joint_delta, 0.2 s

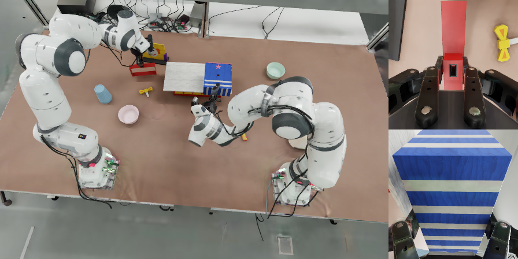R joints 67 31 8 -120 -91 87 63, 400 -94 193, 96 -29 -3, 4 1 100, 70. L joints -10 18 -7 -118 4 139 60, 577 369 134, 3 0 -100, -98 -20 -3, 24. Camera -292 -4 1190, 40 2 -92, 8 -100 2

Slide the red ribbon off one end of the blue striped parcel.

R495517492499475515517459 L496536503524508507495476
